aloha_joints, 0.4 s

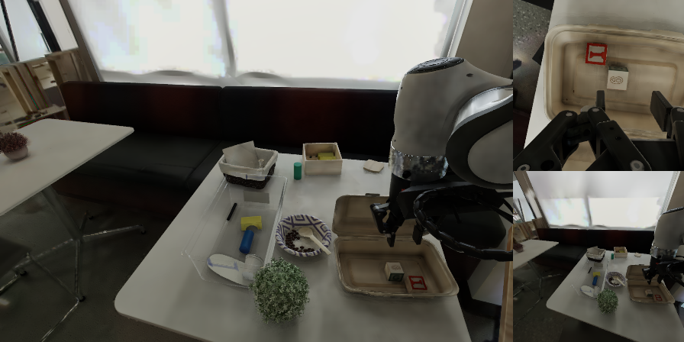R joints 13 -10 -15 -169 -6 154 55, 304 0 138, -10 0 -99, 78 62 -8, 49. Camera 274 464 589, 56 -61 -56, -77 -63 -8
[0.231, -0.170, -0.268, -2.943, -0.108, 2.681, 0.956, 0.55]

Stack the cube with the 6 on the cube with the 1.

[0.227, 0.069, -0.256, -2.966, -0.132, 2.982, 1.072, 0.56]
